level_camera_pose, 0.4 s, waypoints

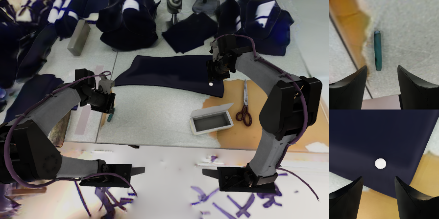R 227 622 426, -8 91 42, 98 1 18, 48. L -325 631 262, 10 96 24, 96 -3 -27, 47. Camera 695, -5 92 38, 100 6 0
R557656357492591542598501518048 L419658315510596524596497473047

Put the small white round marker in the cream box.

R557655357492591542598501518048 L417657314507597525597500475045
